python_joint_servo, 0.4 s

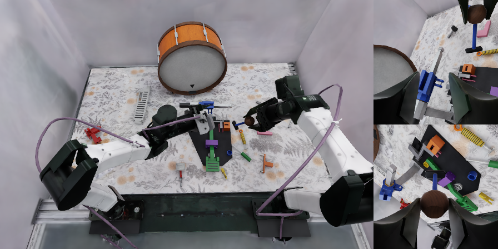R joints 7 75 64 -52 -12 71, 286 -202 179, 41 25 -87, -77 -42 -48, 38. L joints -46 85 43 37 18 39, 298 -47 223, 44 -90 -8, -73 -30 -61, 43. Camera -126 23 853, 51 2 -86, 0 -100 -2
right.servo_j([0.120, 1.301, 1.109, -0.914, -0.213, 1.233])
right.gripper.move(0.038)
left.servo_j([-0.809, 1.482, 0.758, 0.640, 0.311, 0.678])
left.gripper.move(0.043)

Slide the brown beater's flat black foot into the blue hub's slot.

right.servo_j([0.196, 1.327, 1.179, -0.935, -0.124, 1.143])
right.gripper.move(0.000)
left.servo_j([-0.664, 1.295, 0.672, 0.371, 0.512, 0.830])
left.gripper.move(0.044)
